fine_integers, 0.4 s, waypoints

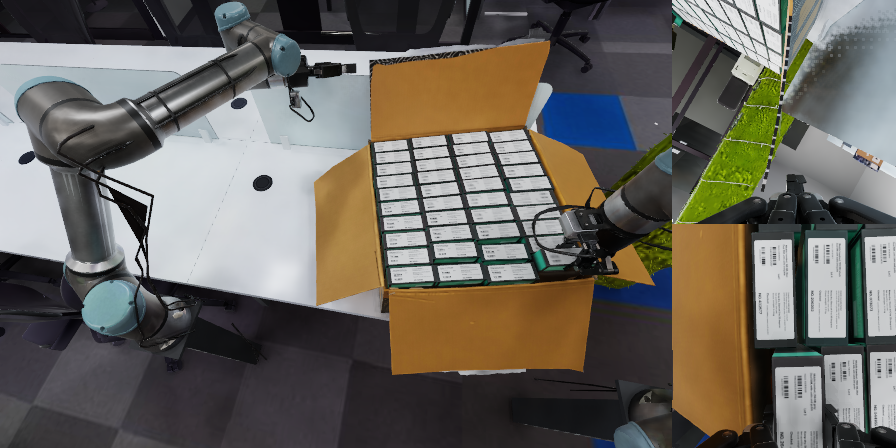R 268 -350 237, -1 1 -100, 98 21 -1, 41. L 662 171 379, 22 -97 -5, 84 21 -50, 0. Camera -62 20 879, 46 18 -87, 19 -98 -10
26808,-35006,23726,-19698,-24282,-23,4066,66180,17068,37851,7314,16700,-13996,0

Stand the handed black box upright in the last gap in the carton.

26805,-35006,22974,-19696,-24297,9,5591,66175,17067,37834,7302,16717,-13981,0
